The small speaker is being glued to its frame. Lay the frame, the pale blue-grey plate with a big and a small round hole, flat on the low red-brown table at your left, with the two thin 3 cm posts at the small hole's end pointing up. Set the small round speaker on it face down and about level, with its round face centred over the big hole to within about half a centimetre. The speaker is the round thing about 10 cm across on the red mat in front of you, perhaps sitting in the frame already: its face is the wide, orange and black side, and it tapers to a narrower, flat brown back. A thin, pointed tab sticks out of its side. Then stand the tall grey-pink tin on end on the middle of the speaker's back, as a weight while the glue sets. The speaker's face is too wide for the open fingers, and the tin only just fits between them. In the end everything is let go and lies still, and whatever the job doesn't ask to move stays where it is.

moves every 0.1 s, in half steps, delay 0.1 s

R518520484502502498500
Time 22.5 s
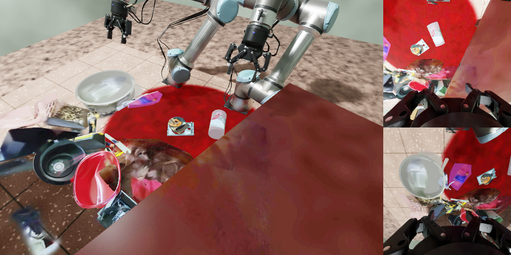C549 R407604476474588460585501447088 L541599394473586457585501447087

R533540469507504495500
R562574442511508491500
R586604418515512485500
R606626400520514484500
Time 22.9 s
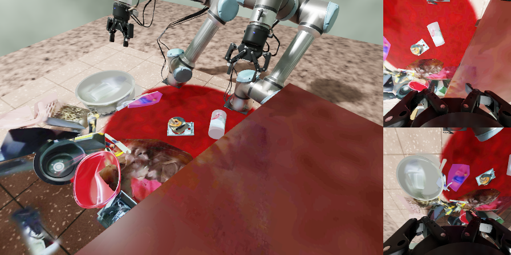C549 R410608473475589462584500446088 L541599394473586457585501447087

R619640389522516482500
R626648384522518482500
R630652382524518482500
R632654380524518480500
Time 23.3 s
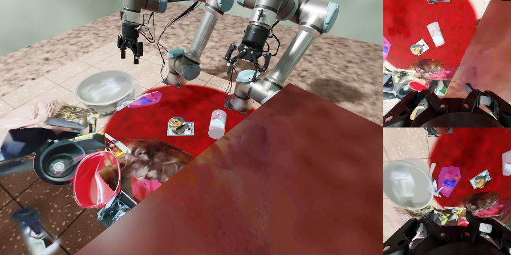C549 R424624460480594471580498440088 L541599394473586457585501447087

R632654380524518480500
R634654380524518480500
R634654380524518480500
R634656380524518480500
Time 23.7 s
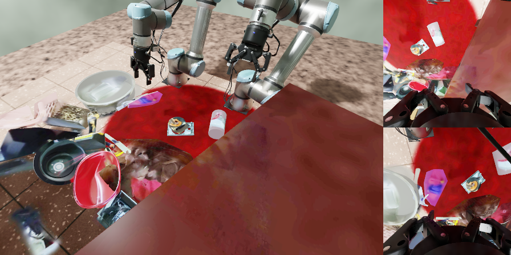C549 R439642445487597482575498434088 L541599394473586457585501447087

R632654380524518482500
R630654382522518482500
R630652384522516482500
R611646408517514486500
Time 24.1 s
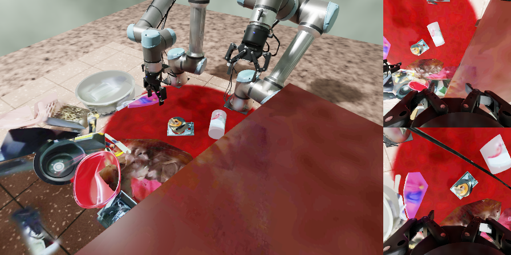C549 R455661431494600492570499429088 L541599394473586457585501447087

R597642431515510487500
R570620461511508491500
R550602483507504495500
R531570495
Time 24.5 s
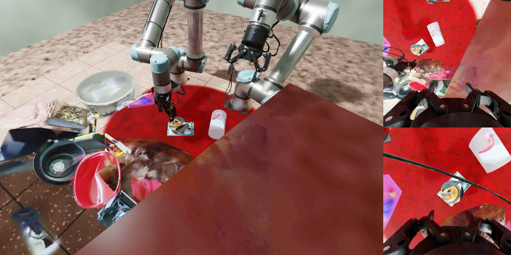C549 R467679421500600499566500425088 L541599394473586457585501447087

R518544500
R510524501
R504512500
R502508500
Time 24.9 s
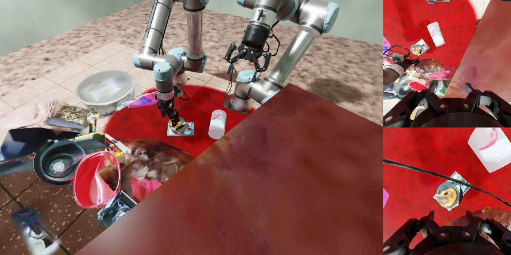C549 R469684421500600500566500425088 L541599394473586457585501447087

R502504500
hold
R504526502
R508550505
R511568509
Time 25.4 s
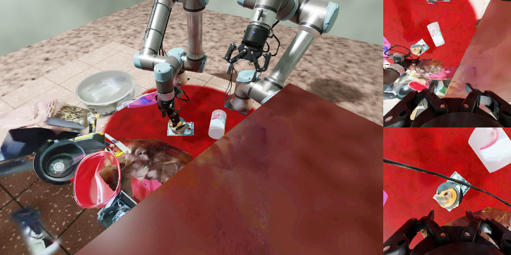C549 R470685421500600500566500425088 L541599394473586457585501447087

R517580514
R519574516
R521568516
R517548514
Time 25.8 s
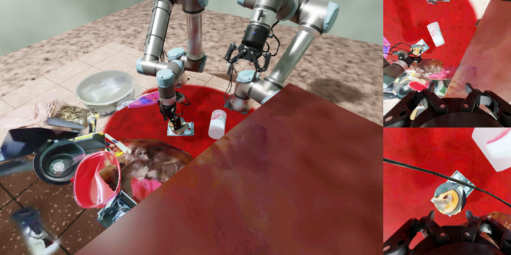C549 R471693423500600500566500425088 L541599394473586457585501447087

R511532509
R507518507
R504510502
R502506502
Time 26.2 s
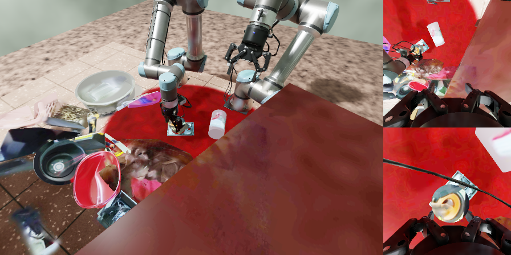C549 R473698424500600500566500425088 L541599394473586457585501447087

hold
hold
hold
R502500500500502500460 L486520503504486502500
R502500500500502500460 L471538507508470505500
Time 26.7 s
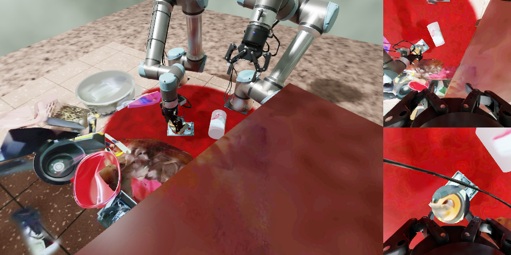C549 R473698424500600500566500425088 L541599394473586457585501448087

R500500500500502500460 L449570511515448508500
L432596518519428510500
R500500500500500500460 L416618520525412512500
R500500500500500500460 L405632523527402515500
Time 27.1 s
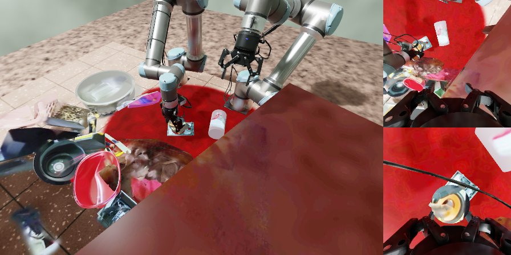C549 R473698424500600500565500424086 L536606395478588457593506464087

R500478500500500500460 L399640526529394515500
R500458500 L395646528529390515500
R492420501 L396648534529388515500
R484386500498504500490 L400650539531388515500
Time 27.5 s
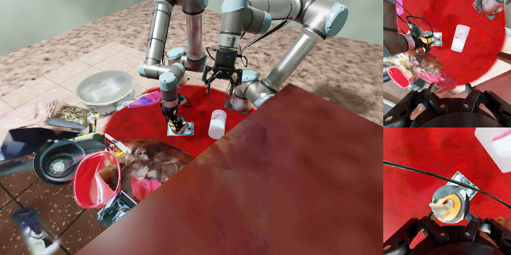C549 R473696424500600501565500424086 L522625399492592462598515514087

R451370507498512500490 L411652552531388515500
R420364512498520500490 L419652565531388517500
R392370518500526500490 L430652580531388515500
R371376522500530500490 L439652591531388515500
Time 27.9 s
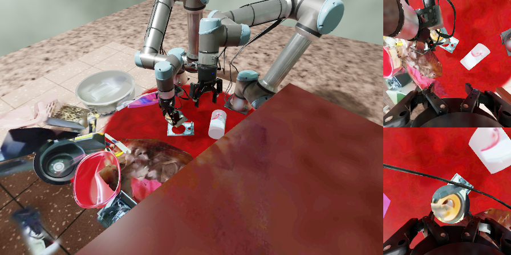C549 R468683425500600500562500422086 L513641404500596471583516553087

R361380525500532500490 L442652597531388515500
R355384526500534500490 L446652601531386515500
R359390527500532502490 L448650601531388515500
R363394525500532502490 L450650602531390515500
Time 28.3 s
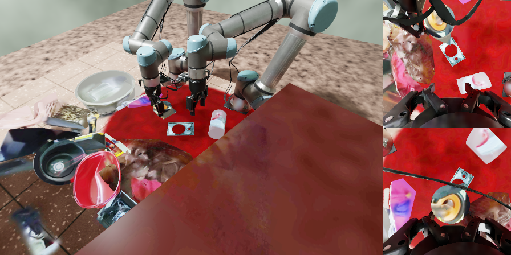C549 R452669428501600500552500414086 L505659415504599485549512587087

R379406523500528502490 L458646584527408513500
R394418520500526500490 L467644569521426510500
R416434516500520500490 L479624546513450507500
R432448514500516500490 L489606529508470505500
